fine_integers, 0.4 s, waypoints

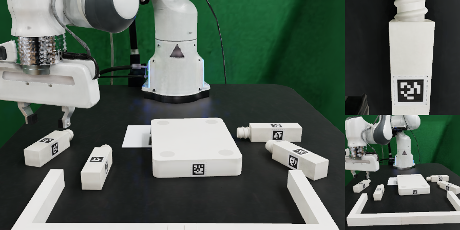R 376 -262 68, 0 0 -100, 36 93 0, 54. Camera 1109 -85 315, -95 6 -31, 7 100 0
37623,-26239,6846,-5728,-30844,29,5359

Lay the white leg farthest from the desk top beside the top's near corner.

37505,-26216,1650,-5732,-30849,56,5396
